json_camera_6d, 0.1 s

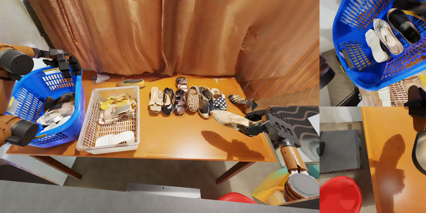R 446 106 711, -53 38 76, -72 27 -64, 39, tips -91 -71 151, -114 -135 145, -83 -143 142, -37 -90 42, -19 -109 34. L -505 -166 775, 14 91 40, -44 -30 84, 100, tips -94 62 159, -140 168 149, -115 188 147, -37 90 43, -18 109 35. Base. Head 4 50. Camera 797, -1 -64 -77
{"right": {"position": [0.446, 0.106, 0.711], "rotation": [0.450, 0.884, -0.128, -0.720, 0.274, -0.638], "gripper": 0.039, "thumb": [-0.091, -0.071, 0.151], "index": [-0.114, -0.135, 0.145], "middle": [-0.083, -0.143, 0.142], "ring": [-0.037, -0.090, 0.042], "little": [-0.019, -0.109, 0.034]}, "left": {"position": [-0.505, -0.166, 0.775], "rotation": [-0.885, 0.295, -0.361, -0.445, -0.302, 0.843], "gripper": 0.100, "thumb": [-0.094, 0.062, 0.159], "index": [-0.140, 0.168, 0.149], "middle": [-0.115, 0.188, 0.147], "ring": [-0.037, 0.090, 0.043], "little": [-0.018, 0.109, 0.035]}, "base": [0.000, 0.000, 0.000], "head": [0.069, 0.871]}

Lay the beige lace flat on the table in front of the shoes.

{"right": {"position": [0.484, 0.131, 0.719], "rotation": [0.418, 0.897, -0.143, -0.747, 0.249, -0.617], "gripper": 0.035, "thumb": [-0.091, -0.071, 0.151], "index": [-0.114, -0.135, 0.145], "middle": [-0.083, -0.143, 0.142], "ring": [-0.038, -0.091, 0.042], "little": [-0.019, -0.109, 0.034]}, "left": {"position": [-0.554, -0.152, 0.770], "rotation": [-0.868, 0.331, -0.369, -0.471, -0.319, 0.822], "gripper": 0.100, "thumb": [-0.093, 0.062, 0.158], "index": [-0.139, 0.168, 0.149], "middle": [-0.114, 0.188, 0.147], "ring": [-0.037, 0.090, 0.043], "little": [-0.018, 0.109, 0.035]}, "base": [0.000, 0.000, -0.001], "head": [0.068, 0.870]}
